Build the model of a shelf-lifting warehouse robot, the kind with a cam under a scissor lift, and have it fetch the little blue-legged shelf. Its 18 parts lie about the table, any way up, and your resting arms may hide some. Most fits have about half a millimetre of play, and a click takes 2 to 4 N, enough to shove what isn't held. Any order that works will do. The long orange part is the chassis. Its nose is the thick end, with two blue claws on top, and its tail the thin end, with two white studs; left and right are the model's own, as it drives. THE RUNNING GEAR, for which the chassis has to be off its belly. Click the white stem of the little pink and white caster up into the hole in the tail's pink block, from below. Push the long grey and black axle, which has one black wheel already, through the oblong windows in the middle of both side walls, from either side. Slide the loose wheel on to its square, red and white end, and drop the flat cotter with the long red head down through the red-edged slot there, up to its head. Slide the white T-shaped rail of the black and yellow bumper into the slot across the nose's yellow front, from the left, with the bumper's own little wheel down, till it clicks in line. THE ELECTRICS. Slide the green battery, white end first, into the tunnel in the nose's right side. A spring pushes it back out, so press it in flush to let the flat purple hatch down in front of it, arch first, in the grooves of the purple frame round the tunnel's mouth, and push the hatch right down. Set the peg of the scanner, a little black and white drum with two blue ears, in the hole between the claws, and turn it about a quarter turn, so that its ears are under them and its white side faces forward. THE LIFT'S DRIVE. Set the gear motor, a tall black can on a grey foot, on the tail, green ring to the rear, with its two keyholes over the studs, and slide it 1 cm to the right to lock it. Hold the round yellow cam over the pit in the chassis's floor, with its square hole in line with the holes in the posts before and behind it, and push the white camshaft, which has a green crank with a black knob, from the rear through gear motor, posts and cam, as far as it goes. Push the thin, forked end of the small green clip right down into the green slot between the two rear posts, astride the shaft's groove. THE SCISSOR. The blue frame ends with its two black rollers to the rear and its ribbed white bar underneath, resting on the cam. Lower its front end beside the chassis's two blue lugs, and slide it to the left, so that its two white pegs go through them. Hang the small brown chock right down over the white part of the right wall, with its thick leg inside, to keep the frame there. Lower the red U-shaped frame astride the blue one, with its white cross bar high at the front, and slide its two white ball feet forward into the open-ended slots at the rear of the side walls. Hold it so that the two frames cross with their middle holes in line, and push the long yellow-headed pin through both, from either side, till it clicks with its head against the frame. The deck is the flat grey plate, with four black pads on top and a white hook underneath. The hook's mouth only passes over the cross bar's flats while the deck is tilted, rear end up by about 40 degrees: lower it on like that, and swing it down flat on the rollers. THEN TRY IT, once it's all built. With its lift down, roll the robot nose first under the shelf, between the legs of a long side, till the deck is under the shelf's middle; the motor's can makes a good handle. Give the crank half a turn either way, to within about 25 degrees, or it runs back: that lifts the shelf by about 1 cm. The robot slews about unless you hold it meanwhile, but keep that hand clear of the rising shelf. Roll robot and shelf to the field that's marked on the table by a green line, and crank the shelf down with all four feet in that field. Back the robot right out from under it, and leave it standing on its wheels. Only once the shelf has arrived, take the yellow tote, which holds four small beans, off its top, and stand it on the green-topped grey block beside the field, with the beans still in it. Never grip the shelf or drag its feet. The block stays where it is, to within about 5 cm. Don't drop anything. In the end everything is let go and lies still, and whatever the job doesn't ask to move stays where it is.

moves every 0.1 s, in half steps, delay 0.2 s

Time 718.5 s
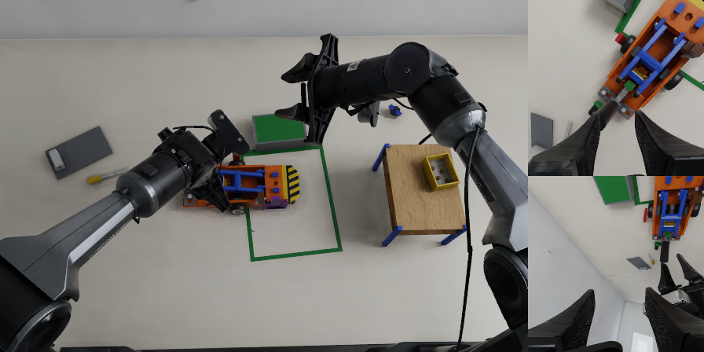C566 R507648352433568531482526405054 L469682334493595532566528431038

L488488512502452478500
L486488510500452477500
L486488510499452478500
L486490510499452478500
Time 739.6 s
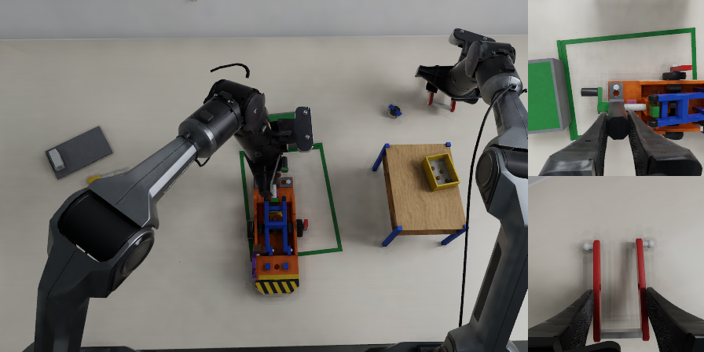C566 R599703393509593535593505463055 L504689339526596500504499400022

R519472514511546490490
R519474514512546488490
R521476515515546488490
R521478515516546489490
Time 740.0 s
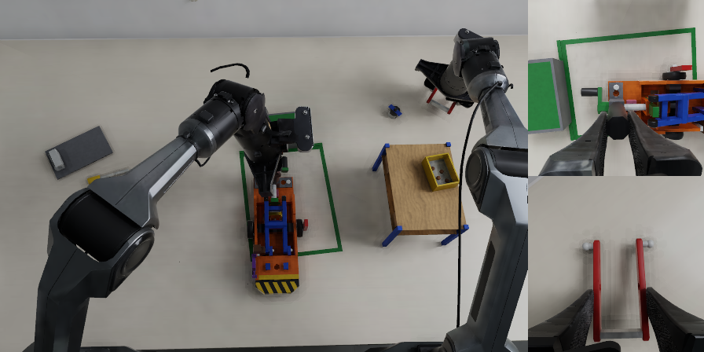C566 R600703391521593530580501440055 L504689339526596500504499400022

R521484515517544487490
R521488515518544486490
R519496514517538487490
R517504515517532487490
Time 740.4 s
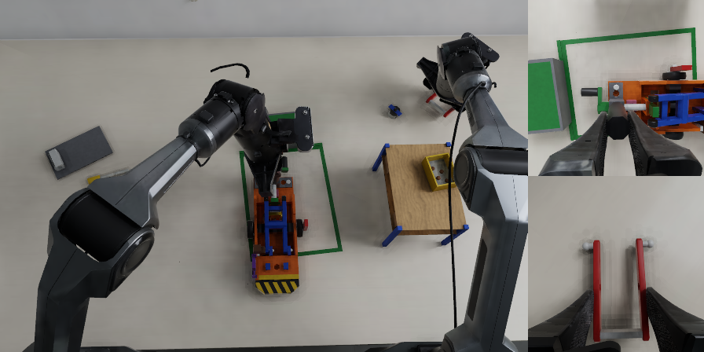C566 R602706390533591525563498422055 L504689339526596500504499400022

R514500518515518491490
R513502520511508493490
R513500517508502495490
R515498514507500497490
